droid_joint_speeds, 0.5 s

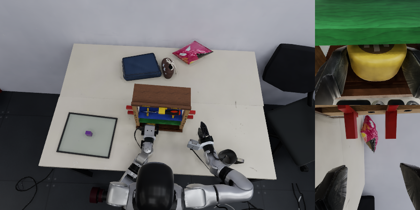R joints -26 -86 53 -28 -5 24 -31, 321 -212 116, 97 21 -13, 13 2 99, 63. L joints -23 1 -23 2 -8 16 28, 369 35 34, 98 -5 -20, -5 -100 0, 56. Camera -18 10 1096, 42 -1 -91, 3 -100 2

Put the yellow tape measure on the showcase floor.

[0.00, 0.00, 0.00, 0.00, 0.00, 0.00, 0.00, 0.24, -0.17, -0.03, 0.07, 0.24, -0.02, -0.07, -0.04, 0.46]
